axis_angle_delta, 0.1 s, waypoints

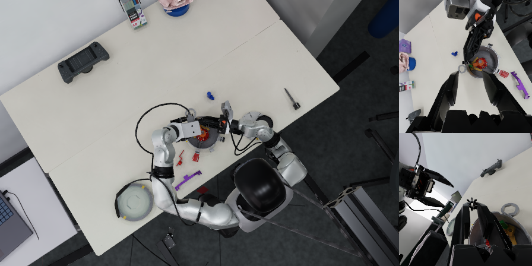R 324 -3 180, 70 72 -1, 50 -50 -71, 13. L 323 50 225, 4 -61 -79, -90 33 -30, 41. Camera 76 163 1440, 17 -10 -98, -56 -83 -1

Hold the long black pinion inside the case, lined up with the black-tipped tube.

right position: -0.1 0.1 0.1; rotation: 0.90 -0.05 0.44 0.8; gripper: 0.0
left position: 0.5 -0.8 -0.8; rotation: 0.31 -0.95 0.04 1.6; gripper: 4.2
